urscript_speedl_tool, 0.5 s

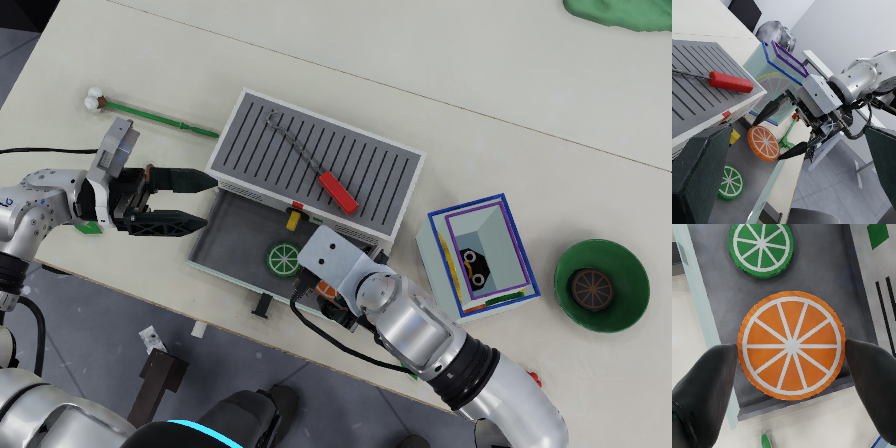R 4 771 142, -38 86 34, 59 -5 81, 61. L -145 656 204, 100 3 -2, 1 -64 -76, 75. Camera 827, 0 96 26, 100 0 0

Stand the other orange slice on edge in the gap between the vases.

speedl(in_tool([0.058, 0.001, -0.063, -0.23, 0.20, -0.65]), a=5) # right
rq_move(84) # right
speedl(in_tool([0.000, 0.000, 0.000, 0.00, 0.00, 0.00]), a=5) # left
rq_move(19) # left
